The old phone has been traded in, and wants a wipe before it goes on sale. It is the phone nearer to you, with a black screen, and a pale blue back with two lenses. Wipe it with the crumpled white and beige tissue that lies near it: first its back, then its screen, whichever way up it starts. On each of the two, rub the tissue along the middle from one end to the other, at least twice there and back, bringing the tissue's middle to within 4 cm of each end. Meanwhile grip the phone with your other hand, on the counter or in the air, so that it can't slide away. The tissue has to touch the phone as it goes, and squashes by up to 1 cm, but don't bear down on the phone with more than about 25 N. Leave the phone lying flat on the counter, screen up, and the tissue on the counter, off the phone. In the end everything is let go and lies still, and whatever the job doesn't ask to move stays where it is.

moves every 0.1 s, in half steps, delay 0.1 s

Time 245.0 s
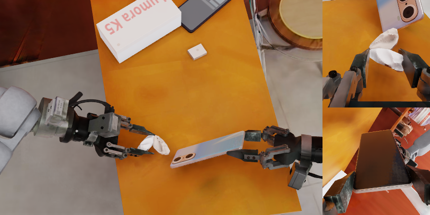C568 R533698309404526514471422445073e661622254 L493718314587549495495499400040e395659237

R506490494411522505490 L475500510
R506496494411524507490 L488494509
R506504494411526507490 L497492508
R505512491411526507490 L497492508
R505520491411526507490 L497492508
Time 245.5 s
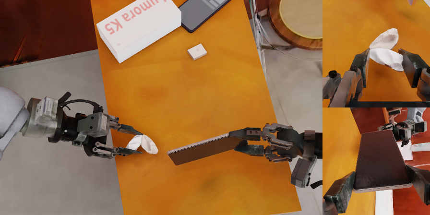C568 R534697310406531514476410537073e661618254 L490719314586550496496499400040e395658235

R505526491411528507490 L497492508
R505536491411528507490 L497492508
R505544491411528507490 L498492506
R506556496411532507490 L499496504
R506568496413532507490 Le495488507
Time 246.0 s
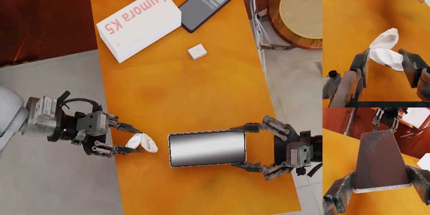C568 R535705310407536513498461592073e661624254 L490718315586550497496500400040e395658236

R506584494428526506490 L513498500e497492508
R506594496446520504490 L520502497
R505580498472512501490 L541504491
R504564495492504499490 L560506487
R504548495 L567506484
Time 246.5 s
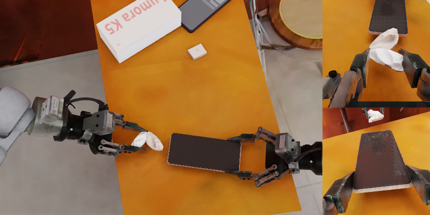C568 R535724310408538512513500599073e659637254 L496719315586550498498500400040e395658237

R504540495 L567504485
R504526495 L551502486
R504518495 L538502488
R504512495 L520502492
R504508495 L511500493
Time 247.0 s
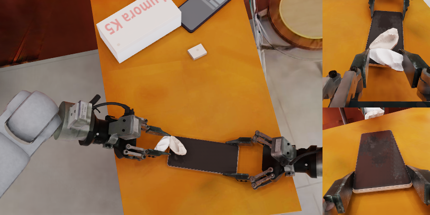C568 R535729310408538513514500599073e658642254 L506719313586550497497500400040e397661239

R505506493 L506500496
R506506494 L503500497
R506508494 L503500497
R505506493 L503500497
R505506493 L503500497
R505506493 L503500497
R505506493 L503500497
R505506493 L503500497
R504506495
R505506498
R504506499
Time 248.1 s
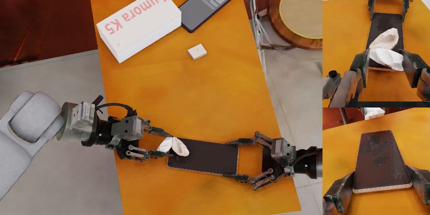C568 R535729309408537512513500599073e658642254 L507720313587550497496500400040e398662240

R504506499
R503504499
R503504499
R503506499
R503506499
R503504499
R504504499
R503504499
R503504499 L503510499
R503504499 L504522499
R503506499 L504530499
R503506499 L501532503500500500490
R503504499 L499528502
R504504499 L499526504
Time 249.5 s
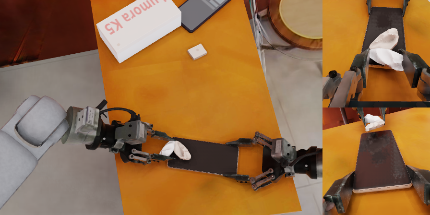C568 R535729309408537512513500599073e658642254 L508726312587550496495500400040e399664240

R503504499 L497518503
R503504499 L497512503
R503504499 L514506503
R503504499 L532502499
R503504499 L565502489
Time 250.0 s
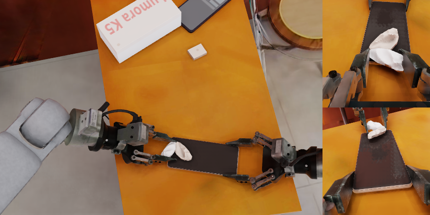C568 R535729309408538512513500599073e658642254 L511727313587550497496501400040e401666242

R503504499 L589504483
R503504499 L604506475
L599508478
L574508482e535536515
L550508486e527528507
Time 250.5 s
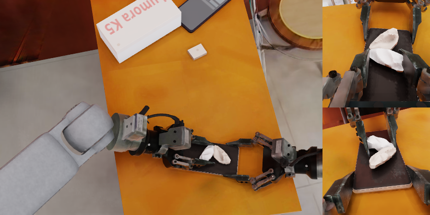C568 R535729309408538512513500599073e658642254 L535727309587549497496501400040e407672246

L503506497
L469506504
L428506511
L402508520
L387508526
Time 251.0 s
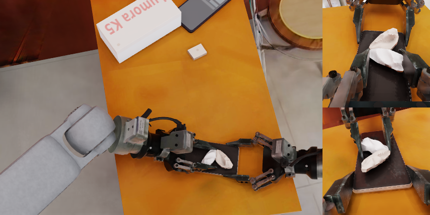C568 R535729309408538512513500599073e658642253 L526727309587549495494500400040e406671244

L387508526
L412508520
L436508518
L483508507e502506494
L516504502e511516500
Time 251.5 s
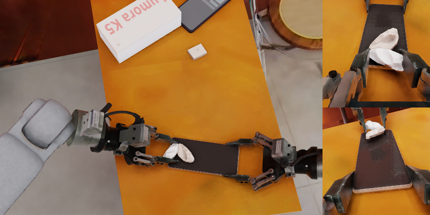C568 R535729309408538512513500599073e658642253 L509728312587550497496501400040e402668241

L564502493
L592504486
L604506477
L597508477
L574508482
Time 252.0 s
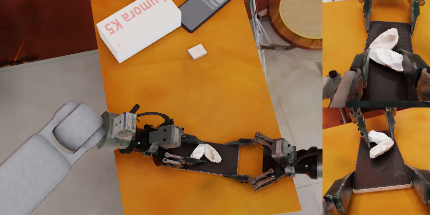C568 R535729309408538512513500599073e658642253 L532727310587549497496501400040e407673244

L550508484
L504508495
L472506501
L428508511
L400508520
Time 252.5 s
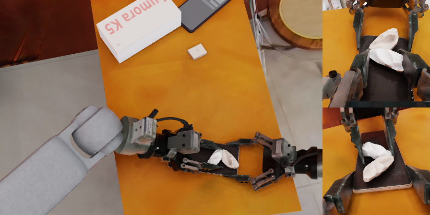C568 R535729309408538512513500599073e658642253 L532727308587549495494500400040e408674244

L385508525e467476467
L388508524e473480469
L414508521
L437508516
L483508507
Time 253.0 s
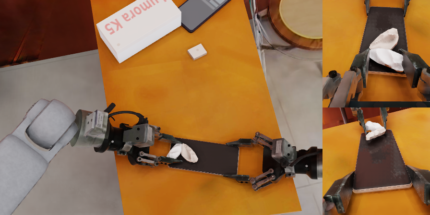C568 R535729309408538512513500599073e658642253 L510727312587549496495500400040e403670239

L516506502
L563502495
L590504485
L604506475
L599508478
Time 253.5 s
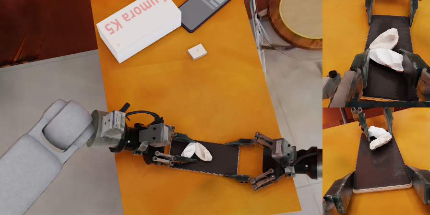C568 R535729309408538512513500599073e658642253 L525727311587550497496501400040e406673242

L574508482
L550508486
L519508494e515516501
L506508496e510510497
L496506499
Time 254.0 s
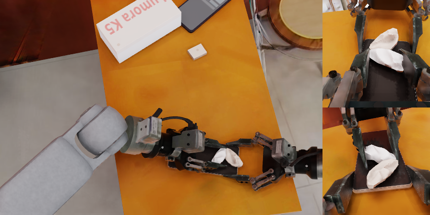C568 R535729309408538512513500599073e658642253 L537727309587549497496501400040e412678245

L496506501
L496506501
L496508501
L496508501
L496506501
L496506501
L496508501
L496508501
L496506501
L496506501
L485492501
L473478503
L458462540500500506490
L452452576502500511490
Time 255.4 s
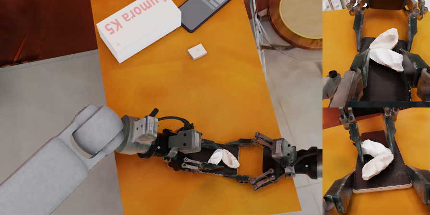C568 R535729309408538512513500599073e658642253 L533724309586551495494499400040e412676248

L459470611504498518490
L468492620503498522490
L477520613503498522490
L473538605502496520490
L481546561500498513490
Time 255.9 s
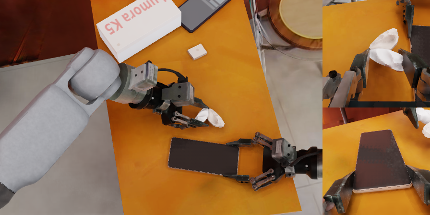C568 R535729309408538512513500599073e658642253 L526724336575566497495501400040e417670263

L487542529
L493530508
L497518503e508512496
L499508504e506510496
L499500504
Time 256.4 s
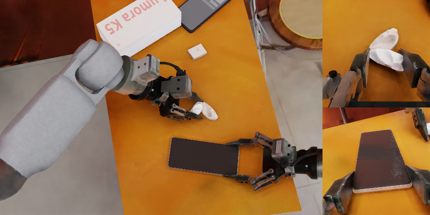C568 R535729309408538512513500599073e658642253 L525730338574567497495500400040e420670266

L496500505
L496500505
L497500503
L497498503
L497498503
L497498503
L497498503
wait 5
R500500500500500500516 L500500500500500500520
R500500500500500500516 L500500500500500500520
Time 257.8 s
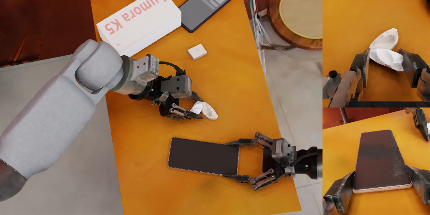C568 R536729309408538512513500599078e658642253 L525730339574567497495501400046e420671266

R500500500500500500514 L500500500500500500518
R499498502499500502506 L500500500500500500507
R499498504
R499498504
R497498503
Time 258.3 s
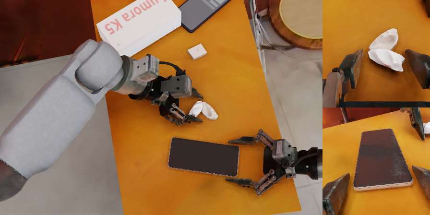C568 R536730309408537512513500599087e658642253 L525730339574567497495501400058e420671266

R499498504
R506484502 L493488502500500500529
R510472501 L487476502500500500529
R529448497 L469452504501500498521
R537424496 L456436504501500498507
